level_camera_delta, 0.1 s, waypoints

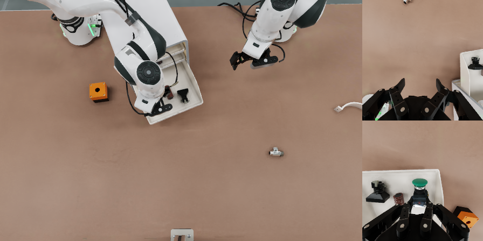R -135 928 429, -8 98 19, -93 0 -37, 39. L 245 848 545, -8 100 2, -97 -7 -23, 90. Camera 1038, -2 94 34, 100 2 0

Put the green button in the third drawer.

R502509498500500500461 L501500501500500500500
